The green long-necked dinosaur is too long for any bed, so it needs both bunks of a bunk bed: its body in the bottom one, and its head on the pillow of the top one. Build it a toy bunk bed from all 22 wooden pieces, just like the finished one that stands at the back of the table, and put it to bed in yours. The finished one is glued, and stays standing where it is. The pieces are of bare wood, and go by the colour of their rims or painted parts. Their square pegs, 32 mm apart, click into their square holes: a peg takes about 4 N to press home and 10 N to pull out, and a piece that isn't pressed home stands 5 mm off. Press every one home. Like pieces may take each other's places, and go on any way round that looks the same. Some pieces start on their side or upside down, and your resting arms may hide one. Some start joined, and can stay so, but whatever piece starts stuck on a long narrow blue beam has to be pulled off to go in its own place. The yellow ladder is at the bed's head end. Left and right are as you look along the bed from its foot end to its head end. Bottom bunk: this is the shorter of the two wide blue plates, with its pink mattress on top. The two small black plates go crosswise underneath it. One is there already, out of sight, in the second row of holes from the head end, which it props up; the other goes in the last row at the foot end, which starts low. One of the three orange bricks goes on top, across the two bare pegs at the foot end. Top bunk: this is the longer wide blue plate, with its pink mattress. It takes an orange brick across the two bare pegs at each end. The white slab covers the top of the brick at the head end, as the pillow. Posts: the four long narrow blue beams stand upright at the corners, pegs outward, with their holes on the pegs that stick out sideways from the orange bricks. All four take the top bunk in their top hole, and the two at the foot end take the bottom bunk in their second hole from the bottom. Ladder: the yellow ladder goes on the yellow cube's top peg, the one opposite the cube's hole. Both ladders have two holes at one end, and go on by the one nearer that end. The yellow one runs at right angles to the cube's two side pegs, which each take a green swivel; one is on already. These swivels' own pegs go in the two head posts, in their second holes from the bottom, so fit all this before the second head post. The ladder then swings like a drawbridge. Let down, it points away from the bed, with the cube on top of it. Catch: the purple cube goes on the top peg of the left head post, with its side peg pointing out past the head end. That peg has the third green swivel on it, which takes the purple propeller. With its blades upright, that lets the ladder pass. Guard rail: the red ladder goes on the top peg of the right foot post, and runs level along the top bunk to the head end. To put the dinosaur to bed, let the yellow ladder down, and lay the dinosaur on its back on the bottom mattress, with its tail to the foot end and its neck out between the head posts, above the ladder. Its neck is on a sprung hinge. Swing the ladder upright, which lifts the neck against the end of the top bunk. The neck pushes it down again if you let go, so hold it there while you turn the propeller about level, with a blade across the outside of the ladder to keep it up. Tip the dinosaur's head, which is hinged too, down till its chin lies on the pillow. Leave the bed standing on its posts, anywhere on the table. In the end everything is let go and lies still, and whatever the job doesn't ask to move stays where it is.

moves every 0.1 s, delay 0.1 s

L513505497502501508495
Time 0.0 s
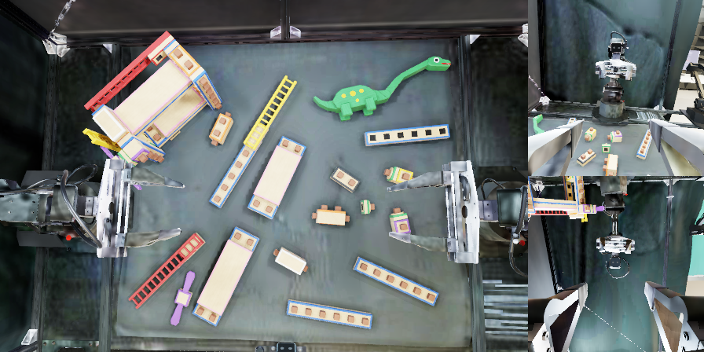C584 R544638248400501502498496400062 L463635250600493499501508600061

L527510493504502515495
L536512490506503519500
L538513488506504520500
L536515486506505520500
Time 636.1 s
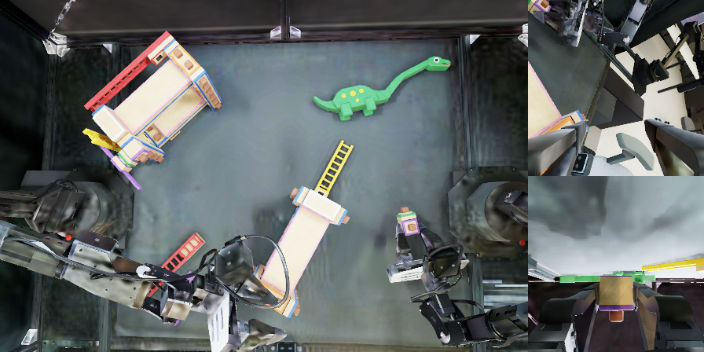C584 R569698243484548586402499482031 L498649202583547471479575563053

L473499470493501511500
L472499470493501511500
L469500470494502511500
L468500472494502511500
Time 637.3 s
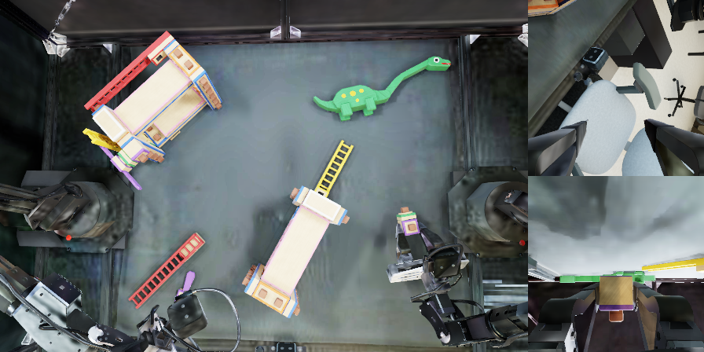C584 R569698243484548586402499482031 L469657180557572461449568553053

L464502483498501512500
L475499487498501508500
L476503491500500509500
L472506494501499511500
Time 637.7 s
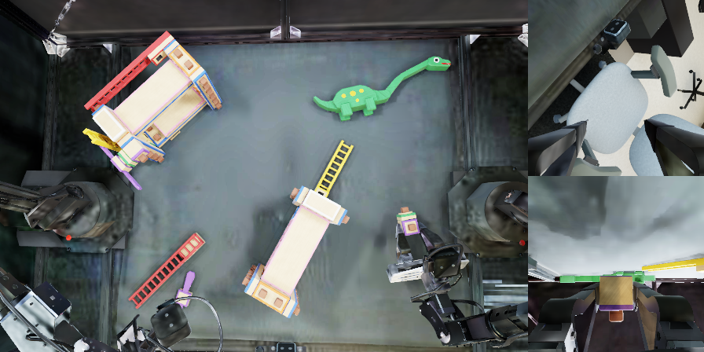C584 R569698243484548586402499482031 L458660177546580461439560552053

L470508493502499512500
L471514498504498513500
L473521504506496515500
L481517505505496511500
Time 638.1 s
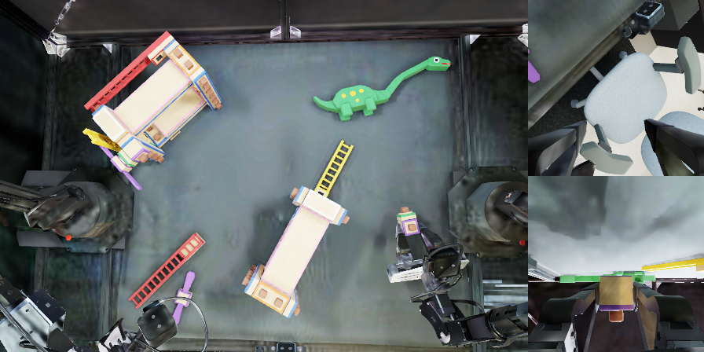C584 R569698243484548586402499482031 L448665176533588466429547552053

L487523510507495511500
L491530517509493512500
L494527516508493510500
L499527521509492510500
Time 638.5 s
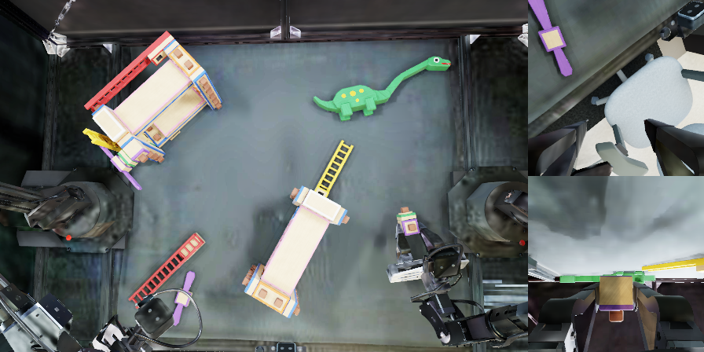C584 R569698243484548586402499482031 L444674180522594475420532551053

L502529525509491510500
L503528525509491509500
L502528526509490509500
L500529527509490510500
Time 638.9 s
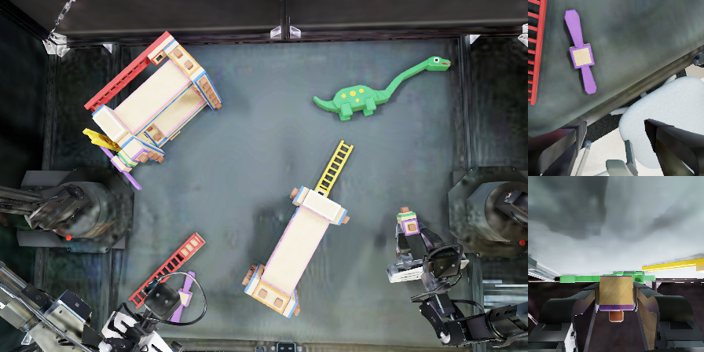C584 R569698243484548586402499482031 L444682187513598486413518546053

L499527526509490509500
L499524521507492507500
L499521516505494505500
L499518512504496504500
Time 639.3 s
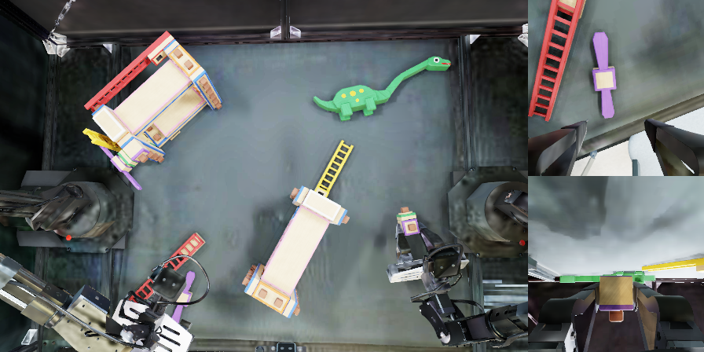C584 R569698243484548586402499482031 L443691194505600495408506539053

L500515510503496503500
L499513508503497502500
L499511507502497502500
L500510507502497502500
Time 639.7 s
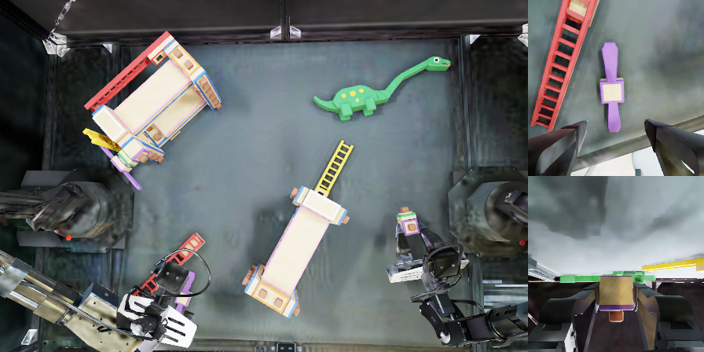C584 R569698243484548586402499482031 L443695196502600498407503537053

L500510507502497502500
L500509506502497502500
L500508506502497501500
L500506505
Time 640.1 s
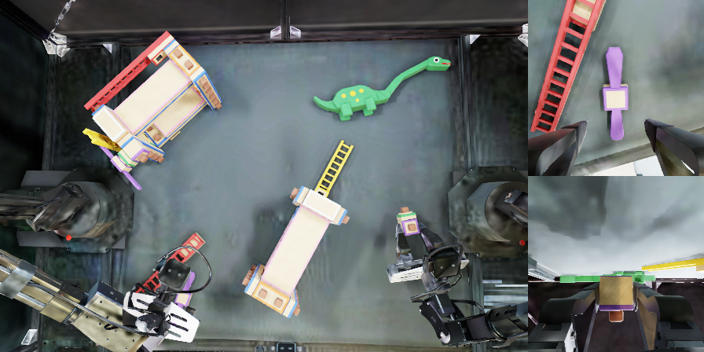C584 R569698243484548586402499482031 L443697197500600499407501535053

L501503504
L501502503
L501502503
L501501503
L501501503
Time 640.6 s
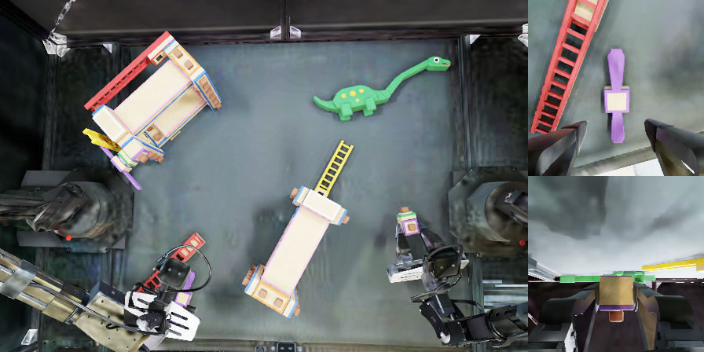C584 R569698243484548586402499482031 L443698198500600500406500535053

L501501503
L500501502
hold
hold
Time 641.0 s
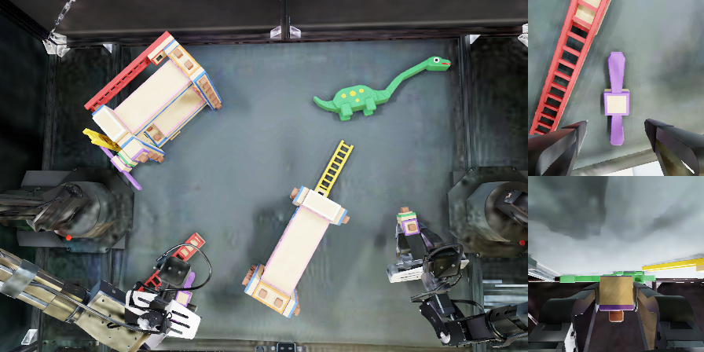C584 R569698243484548586402499482031 L443698198500600501406500534053

hold
L499511499
L500520499
L500518499
L499516499
L499515499
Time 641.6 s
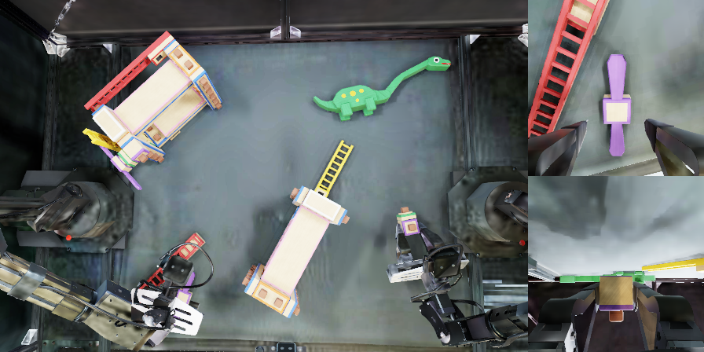C584 R569698243484548586402499482031 L443704198500600501406500533053

L499515499
L499513498
L499509498
L498508499
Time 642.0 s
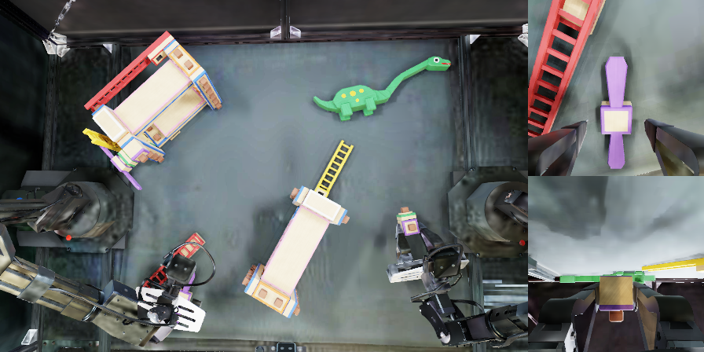C584 R569698243484548586402499482031 L443708198500600501406500533053

L498508499
L499509498
L499509498
L499506498
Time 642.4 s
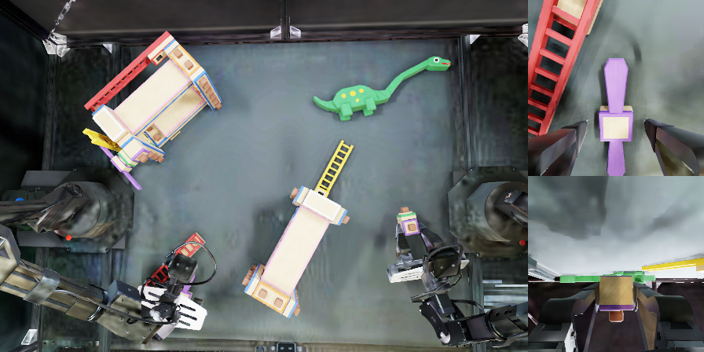C584 R569698243484548586402499482031 L443711198500600501406500533053

L498503499
L498501499
L498500499
L498500498
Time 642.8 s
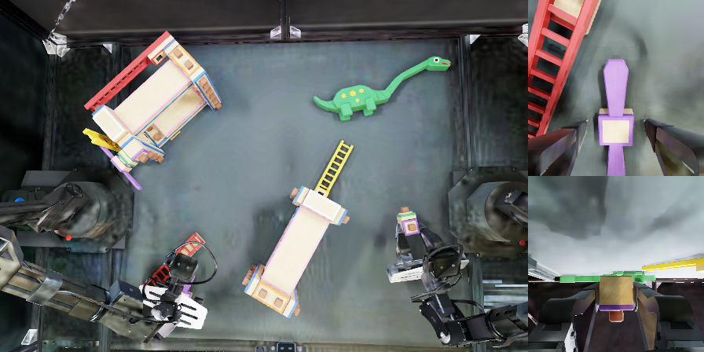C584 R569698243484548586402499482031 L443712198500600501406500533053

L498500498
hold
L499500499500500500460
L500500499500500500460
L500500500500500500460
L500500500500500500470
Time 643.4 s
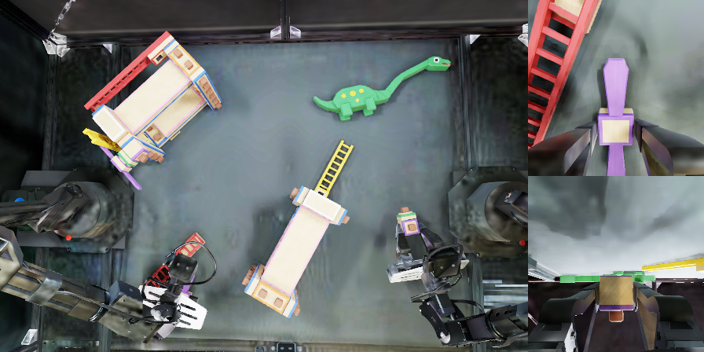C584 R569698243484548586402499482031 L443712198500600501406500533030

L500500500500500500470
L500500500500500500470
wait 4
R496503494492498500490 L500490499
R492507489484496499490 L501481499
R489508484478495500490 L503469497498499499490
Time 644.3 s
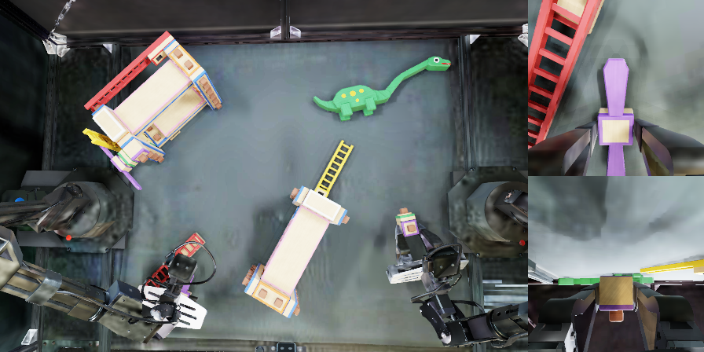C584 R567698241482555582402498479031 L442711199499600502406499533030

R488508484477495500490 L506461495496499497490
R488506482478494501490 L514463489491495494490
R487504481478494502490 L520468484486491491490
R486500479478493503490 L526473483483488489490
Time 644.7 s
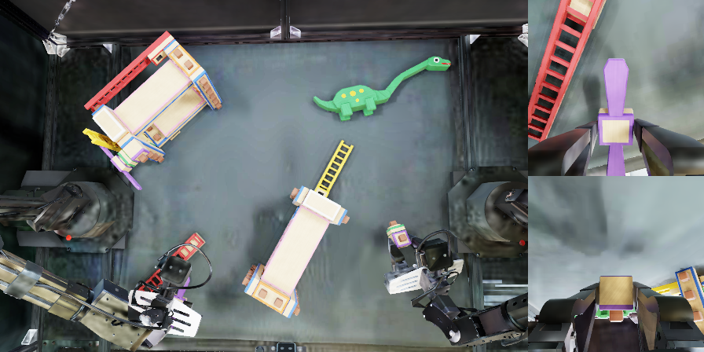C584 R564700235477573565404492474031 L444701196503600496405504531030

R485498480479493503490 L529475484482487488490
R484496478480492505490 L529476486482486488490
R484494478480491505490 L528476488482486489490
R483490476480491506490 L528474491482486489490
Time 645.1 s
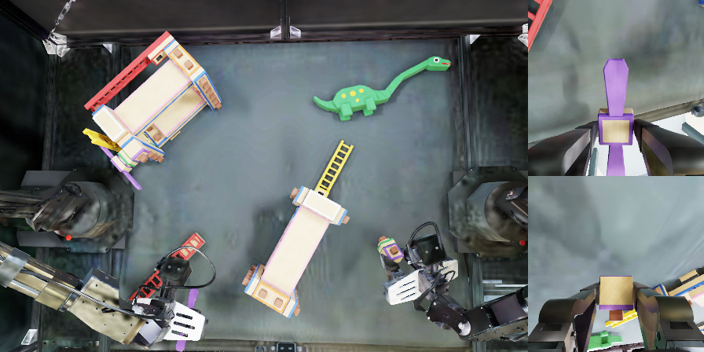C584 R559698226468585542407481468031 L453693191518596477403522514030

R482488477480491507490 L528472493483487489490
R481485477481490509490 L528470495483487489490
R481483476481490510490 L528469497483486488490
R481479476482490511490 L528467499483486488490
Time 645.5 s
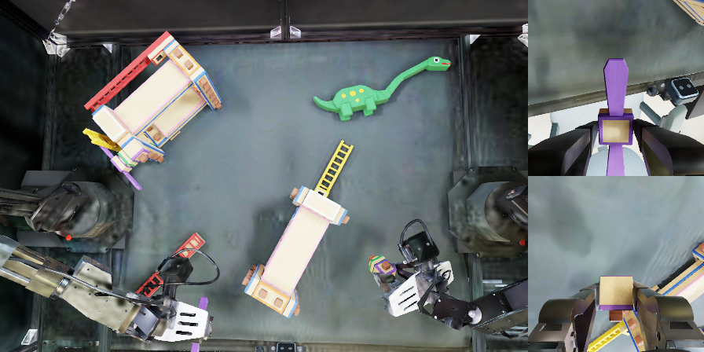C584 R553693217457589516414465463031 L461684188535586463407535494030

R480476477483490512490 L528465501483486488490
R481474479483490512490 L528464504483486488490
R480472479483490513490 L528464506483486489490
R480469481484491515490 L527464508483486489490
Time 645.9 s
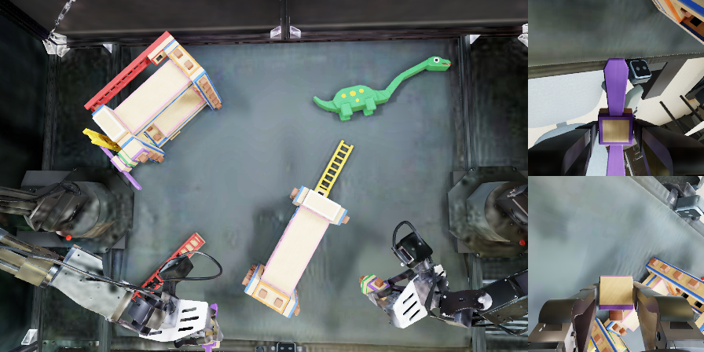C584 R546683208443582489426444463031 L471671188554570454416545470030

R480467483485492516490 L526464510483486489490
R480465485485492517490 L526463512483486488490
R479464487486492517490 L525463514483485489490
R479464490486493518490 L525464516483484490490
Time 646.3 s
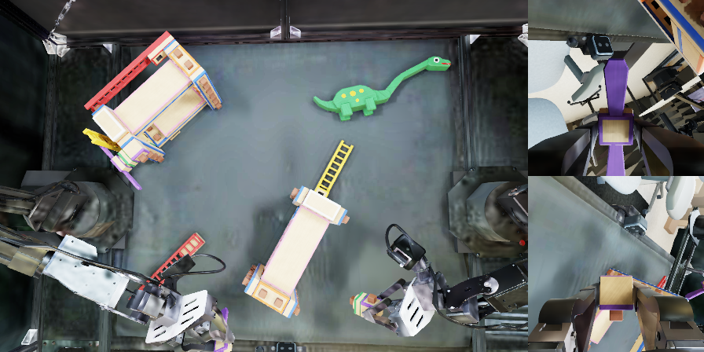C584 R540672202432566469442425468031 L478660191570553451428546448030

R479463492487494519490 L524465518483485490490
R477463497487497520490 L523465520484483491490
R484475499492498514490 L516477516489490493490
R483476502492499515490 L516478518488490492490
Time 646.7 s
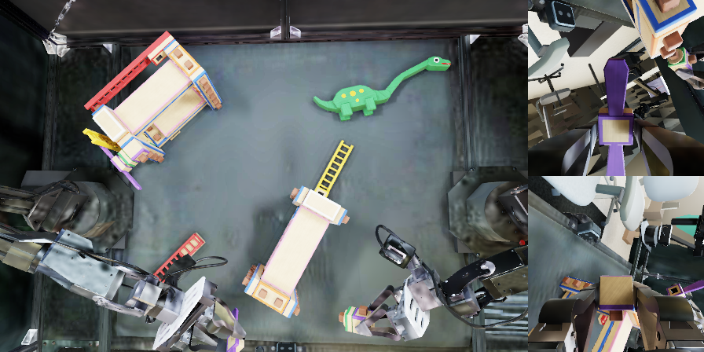C584 R534660201422546457460411478031 L484649195582538456443541429030

R480473506491501518490 L518477521487489491490
R474469512489503521490 L521472525486487489490
R473468520489506521490 L520471528487486489490
R475467524491506522490 L519473529485485491490
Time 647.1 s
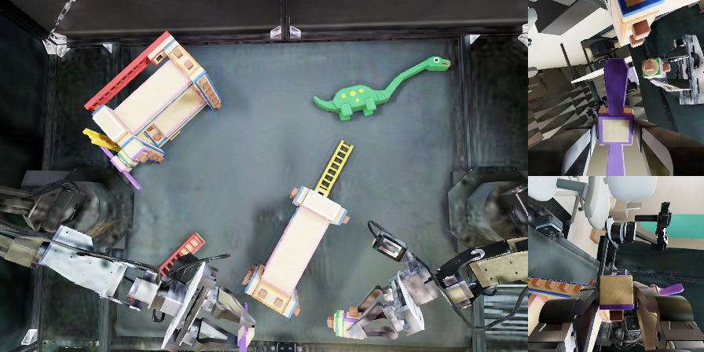C584 R529652202415527454477404487031 L489643201589525462455534417030

R479467529493508522490 L518477532484483492490
R482469531494509522490 L517480533484483493490
R488479523496507515490 L512488525490488495490
R491482523497507513490 L511491524491488496490
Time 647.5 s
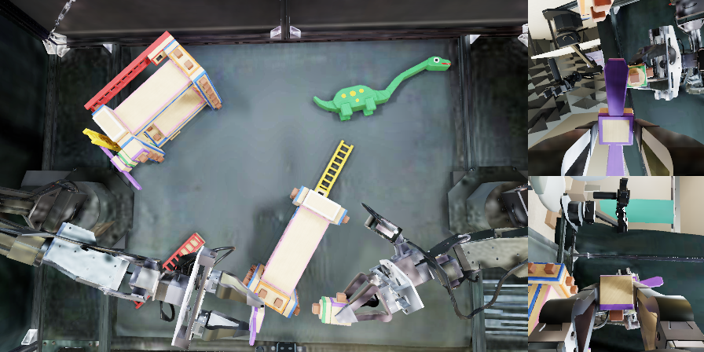C584 R522641212408499461502400497031 L494636211597510476474520406030

R492482524498508513490 L511493524491488496490
R493482525498508513490 L511493525491488496490
R495487519499506509490 L508495518494491497490
R492492514500504507490 L507496516495492498490
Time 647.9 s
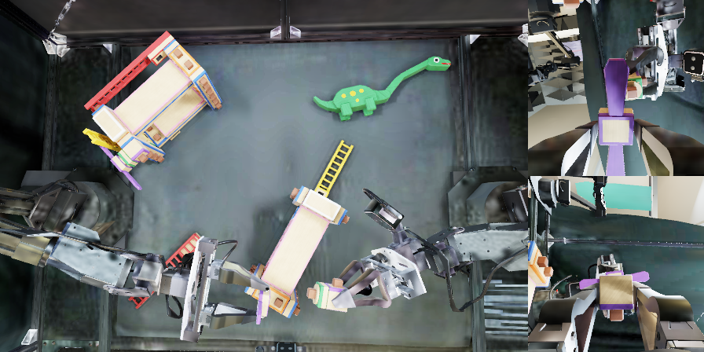C584 R520636218406487467514401499031 L496634217599505486486512402030

R488494511500504505490 L506497516495493498490
R487494511500504505490 L506496515495493498490
R487490510500504506490 L506497514496494498490
R488489509500503506490 L505497513496494498490
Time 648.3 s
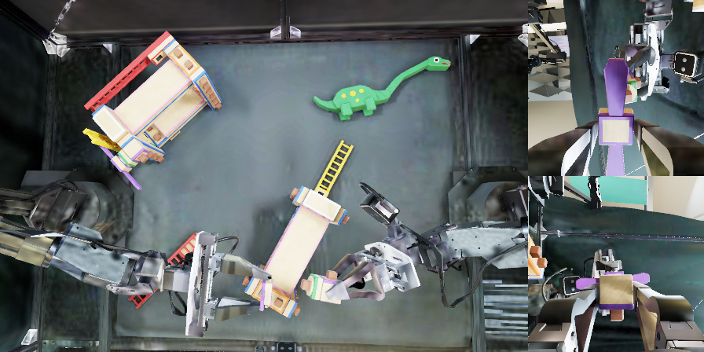C584 R517636220406485470517401499031 L497634220600503492492507401030

R489489508500503505490 L504497512497495498490
R489490509500503505490 L504497513497495498490
R490489509500503505490 L505497513497495498490
R491491508500502505490 L504497511497495499490
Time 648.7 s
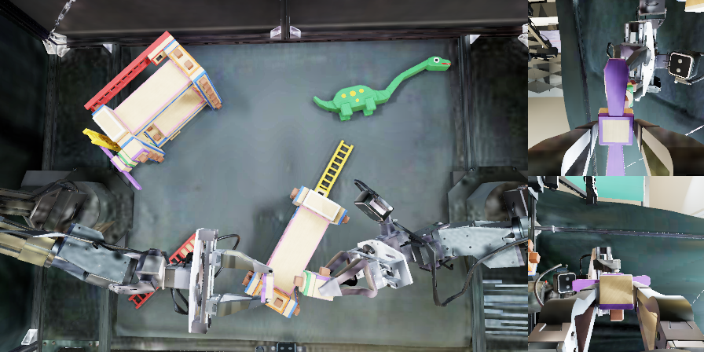C584 R515635221406482472519402499031 L498633223600501496496504400030

R494491506501502504490 L503498508498497499490
R496492505500502504490 L503498506
R497492504500501503490 L503498505
R497492504500501503490 L503498505
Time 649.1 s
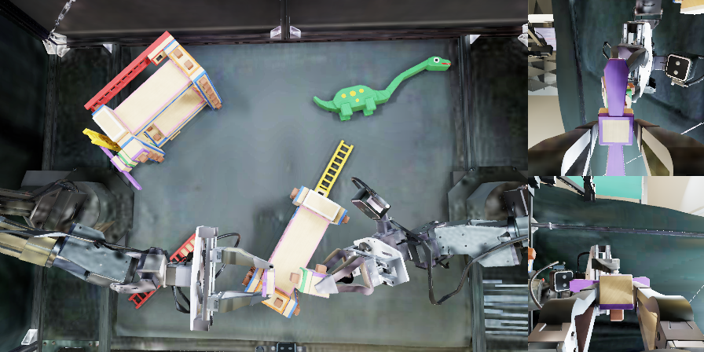C584 R514635222406481472520402499031 L498633224600501497497502400030

R497493504500501503490 L502498505
R498494503 L502498504
R499497501 L502497502
R499498501 L501498501
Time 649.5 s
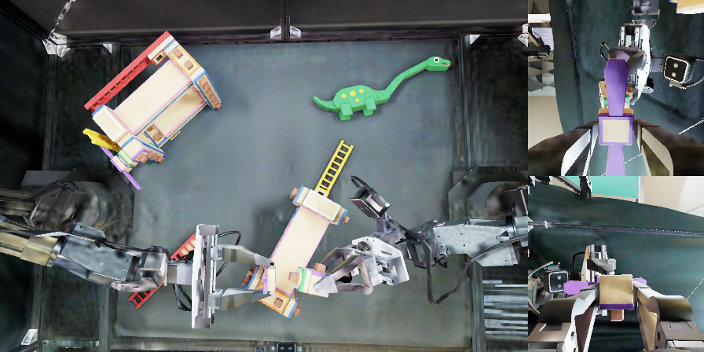C584 R513633223406479473522402499031 L498633225600501498498502400030

L501498500
L501497500
L501497500
hold
hold
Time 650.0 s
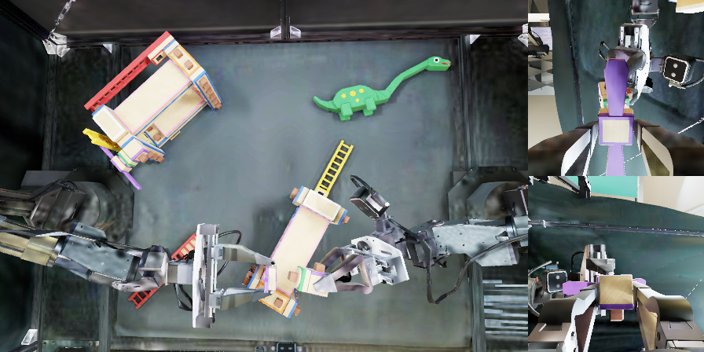C584 R513633223406479473522403499031 L499633225600500498498502400030

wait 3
R497500500500500501490
R494500500500501502490
R492500499500501503490
R492500499500501503490
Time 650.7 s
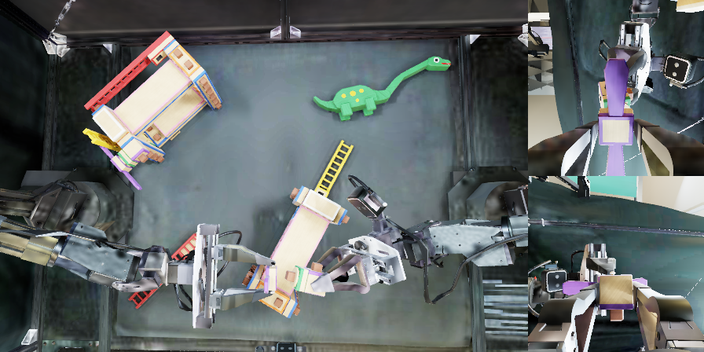C584 R512633223406477474524403498031 L499633225600500498498502400030

R492500499500500504490
R493500499500500504490
R496499499
R498499500
